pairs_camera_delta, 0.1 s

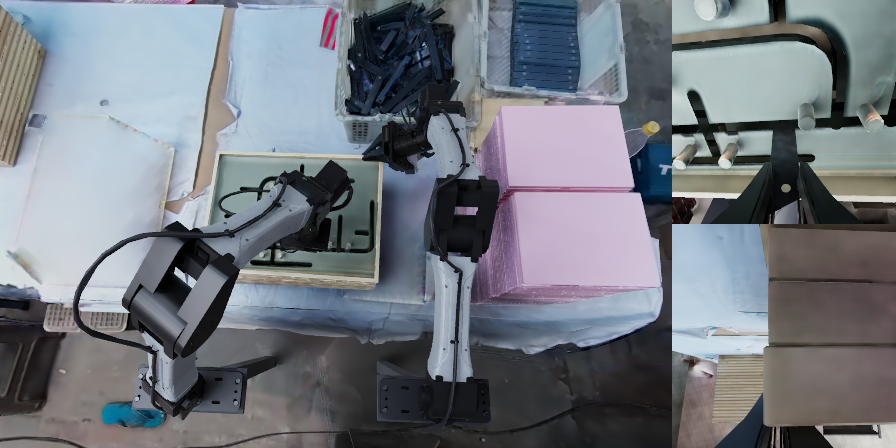R 76 -161 927, -76 15 63, -3 96 -27, 6. L -71 41 834, -9 34 94, 99 15 4, 17. Camera 1006, -1 -28 -96

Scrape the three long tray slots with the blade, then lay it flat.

R: position x=+0 y=+0 z=+0 rotation rx=-0.1 ry=+0.0 rz=+0.0 grip=-6 | L: position x=+31 y=+4 z=+1 rotation rx=-0.7 ry=+3.7 rz=+4.4 grip=-17
